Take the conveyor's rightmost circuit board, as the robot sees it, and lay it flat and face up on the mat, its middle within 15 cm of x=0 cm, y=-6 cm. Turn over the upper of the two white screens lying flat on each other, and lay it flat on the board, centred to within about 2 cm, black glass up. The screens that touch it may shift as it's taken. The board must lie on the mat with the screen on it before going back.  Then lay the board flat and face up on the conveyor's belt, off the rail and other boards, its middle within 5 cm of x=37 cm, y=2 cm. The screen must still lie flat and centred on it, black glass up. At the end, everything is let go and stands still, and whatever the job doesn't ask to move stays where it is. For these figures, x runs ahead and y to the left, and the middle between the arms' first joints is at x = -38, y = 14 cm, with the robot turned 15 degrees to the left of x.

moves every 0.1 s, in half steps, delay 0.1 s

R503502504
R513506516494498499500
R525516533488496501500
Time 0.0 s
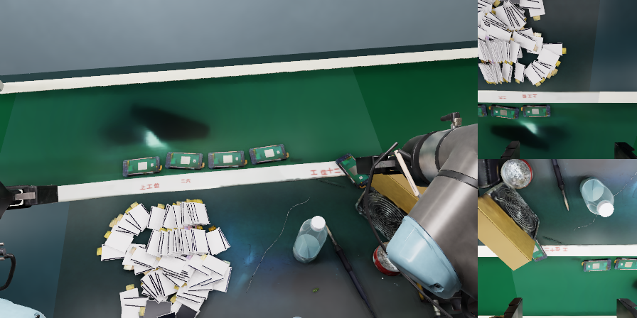C559 R567646334497587549400501492087 L411648319496588547400500490088

R543530556480492500500
R558546584473490498500
R570568610467486497500
R577594635460482494500
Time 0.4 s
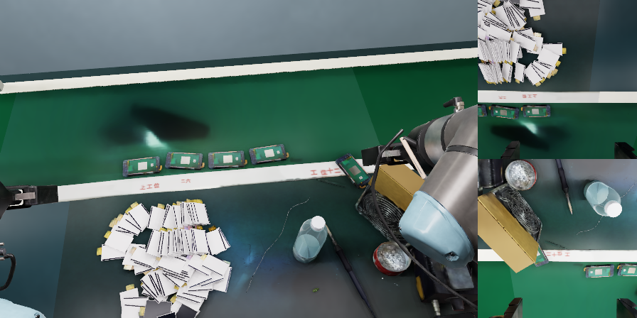C559 R571649340496590543401500489087 L411648319496588547400500490088

R578622657454478493500
R573654675449476490500
R564686687447472489500
R545654646459478490500
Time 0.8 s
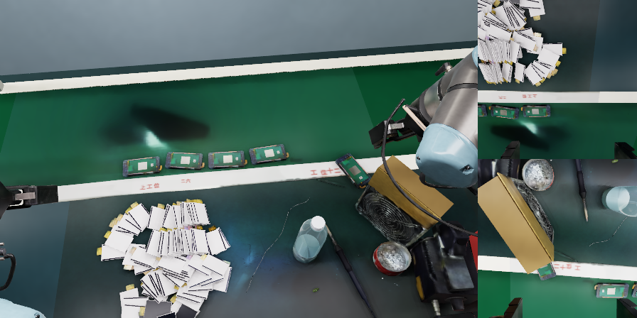C559 R581662358495597525402500481087 L411648319496588547400500490088

R533676646459476488500
R519698647458476486500
R507728652454472485500
R501686620465478487500
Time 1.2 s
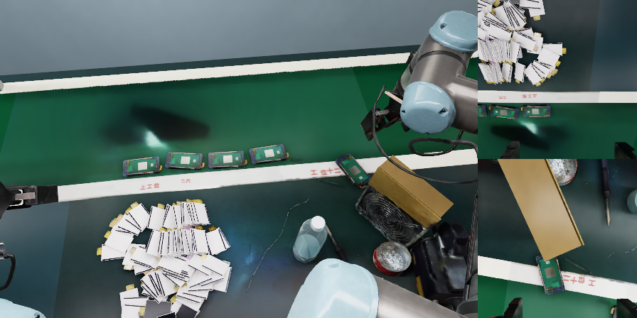C559 R586684376498600506404500471087 L411648319496588547400500490088

R491700614465476487500
R483706604466476485500
R475714597466474485500
R471710586468476484500
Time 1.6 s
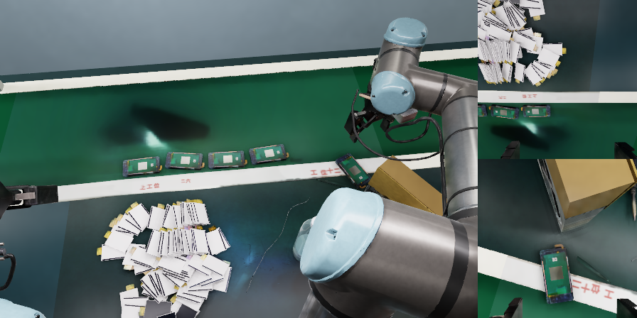C559 R585708391504599491408500462087 L411648319496588547400500490088

R471684567473478487500
R477642548480484490500
R484594530486490493500
R489554517491494496500
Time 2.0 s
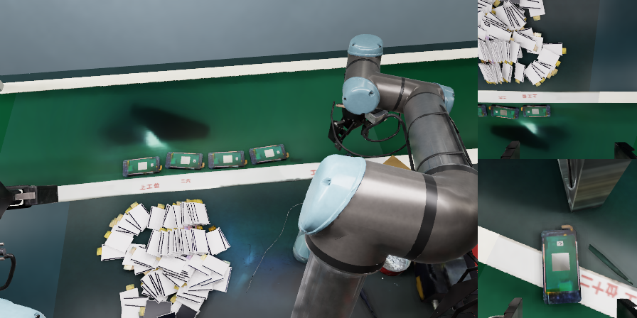C559 R582730399511597480411500454087 L411648319496588547400500490088

R494528509
R497514505
R498508502
R500504502
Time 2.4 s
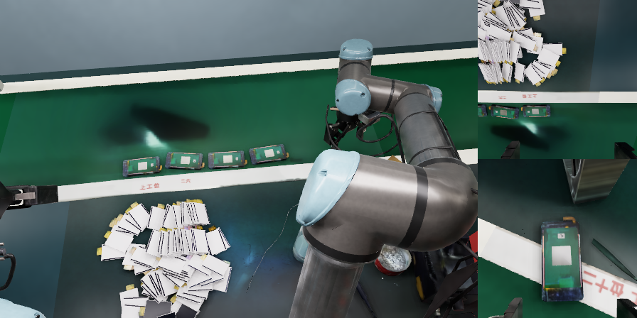C559 R581735401512597477412500452087 L411648319496588547400500490088

hold
hold
hold
hold
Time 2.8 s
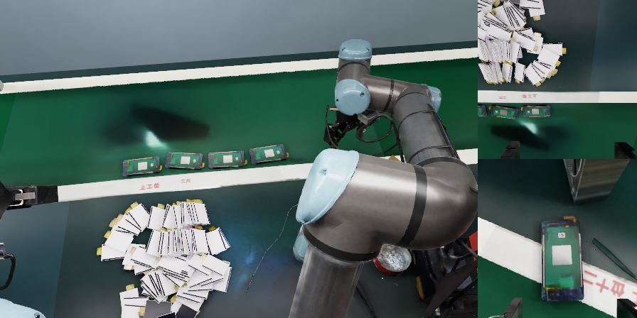C559 R581735401513596477412500452087 L411648319496588547400500490088

hold
R509520486
R532562457502498500500
R553604421
R559610412502496500500
R546586427
R531554451
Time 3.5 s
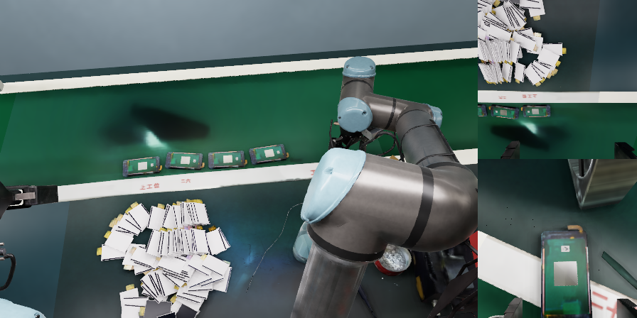C559 R586746394513597477413500451087 L411648319496588547400500490088

R517528472
R509512486
R505504493
R504500497
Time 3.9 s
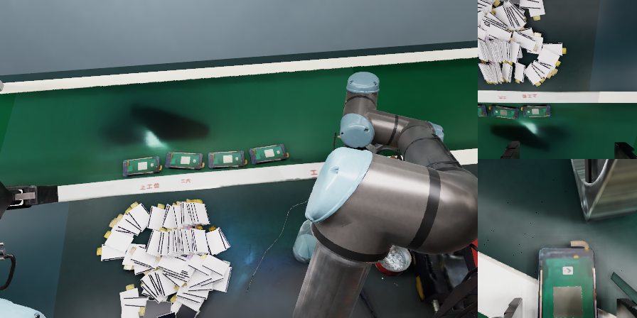C559 R588751390513597477413500450087 L411648319496588547400500490088

R502498498
hold
hold
hold
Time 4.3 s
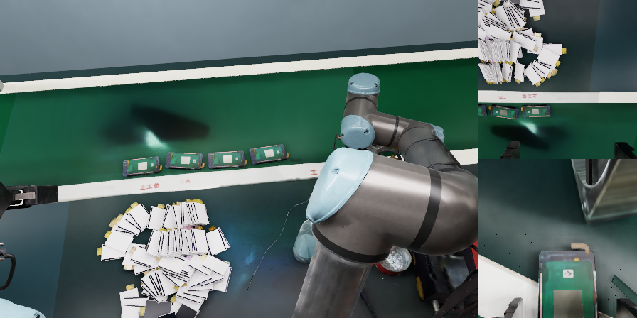C559 R589751389513597478413500450087 L411648319496588547400500490088

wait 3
R500500500498500500483
R500500500498500500483
R500500502500500500472
R500500502500500500472
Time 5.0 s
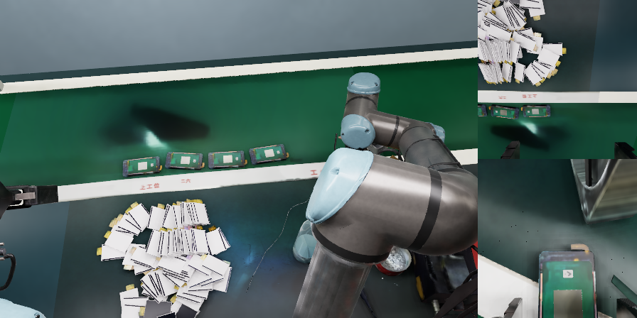C559 R589751389513597478413500450085 L411648319496588547400500490088

R500502500500500500474
R500502500500500500486
R500502500500500500473
R500502500500500500480
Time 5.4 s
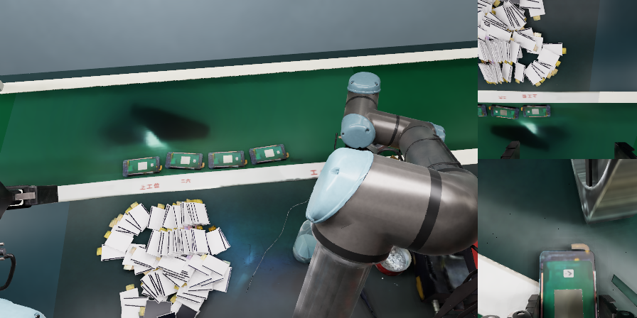C559 R589751389513597477413500450059 L411648319496588547400500490088

R500500500500500500481
R500498500500500500483
R498490500500500500484
R498484502500500500485
R497466505500500500485
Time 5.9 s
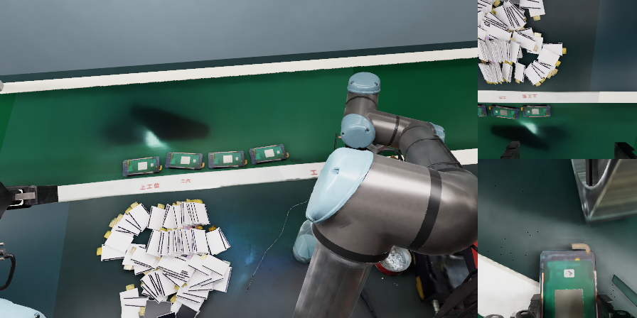C559 R589751389513597477413500450055 L411648319496588547400500490088

R495450507
R494436511
R492428512
R494436511
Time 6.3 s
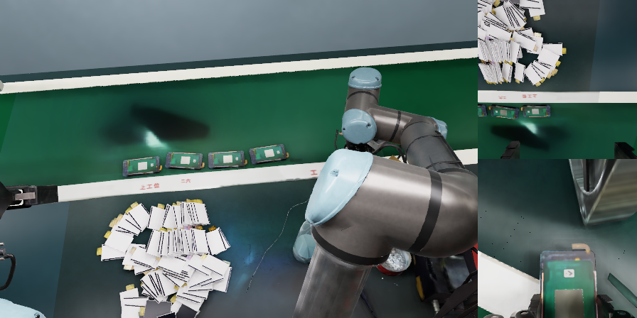C559 R588746390513596477413500450055 L411648319496588547400500490088

R494444509
R495460505
R496472503
R498482502
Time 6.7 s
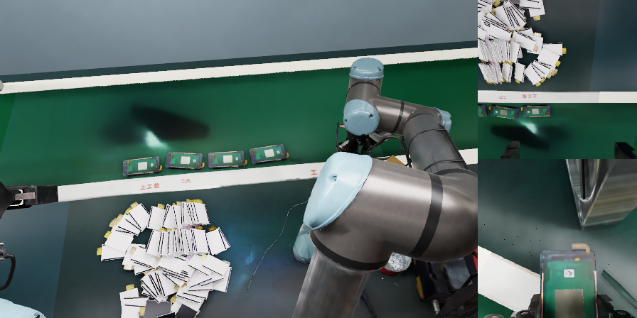C559 R588740391513596477413500450055 L411648319496588547400500490088

R498488502
R498490502
R498492500
R498496500
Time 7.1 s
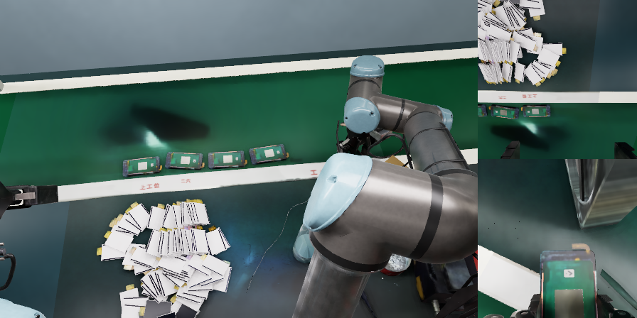C559 R588739391513596477413500450055 L411648319496588547400500490088

hold
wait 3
R489500496500502500490
R478496492500504500490
R471494488500506500490
